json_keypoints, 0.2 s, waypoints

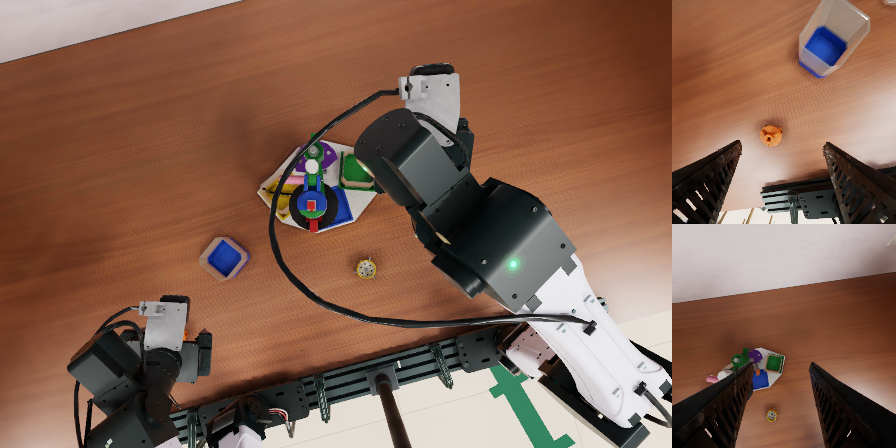R 376 -99 349, 64 -11 -76, -17 -99 0, 59. L 186 315 126, 30 2 -95, -33 -94 -12, 86. Camera 263 22 888, 4 -1 -100, -26 -97 0
{"right": {"points": [298.5, -85.8, 439.6, 382.5, -60.1, 348.8, 369.0, -137.7, 348.5]}, "left": {"points": [150.5, 312.2, 240.9, 168.8, 265.1, 119.8, 203.4, 364.3, 132.8]}}

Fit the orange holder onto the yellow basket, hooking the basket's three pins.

{"right": {"points": [297.7, -86.6, 449.0, 385.3, -57.5, 362.5, 372.2, -136.2, 359.7]}, "left": {"points": [149.1, 350.0, 230.7, 167.3, 300.7, 110.7, 189.6, 403.1, 117.9]}}
